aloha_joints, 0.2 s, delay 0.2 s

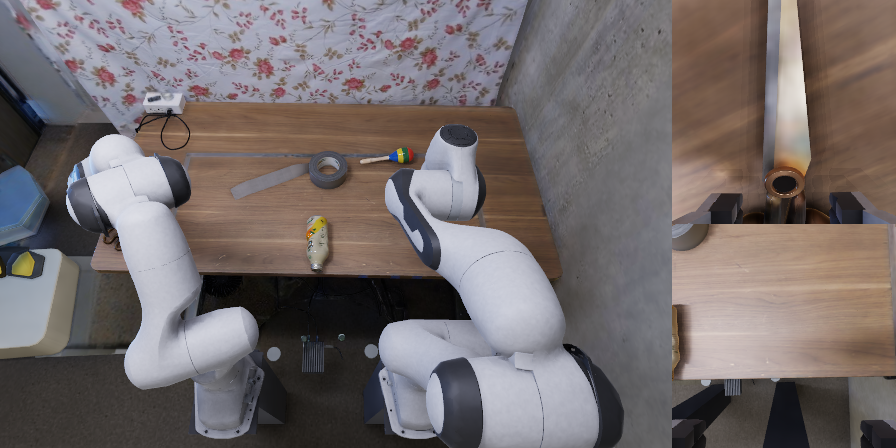R joints 0 -39 -1 -158 0 121 46, 338 -255 320, 3 0 -100, -3 -100 -1, 78. L joints 20 45 16 -102 8 134 98, 482 630 28, -31 15 -94, -45 -89 1, 44. Camera -185 -22 1163, 50 -1 -87, 0 -100 1
[0.346, 0.789, 0.278, -1.773, 0.143, 2.347, 1.709, 0.56, -0.008, -0.673, -0.016, -2.750, -0.007, 2.106, 0.804, 1.00]

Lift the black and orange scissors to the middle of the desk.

[0.352, 0.810, 0.277, -1.773, 0.142, 2.371, 1.708, 0.56, -0.008, -0.673, -0.016, -2.750, -0.007, 2.106, 0.804, 1.00]
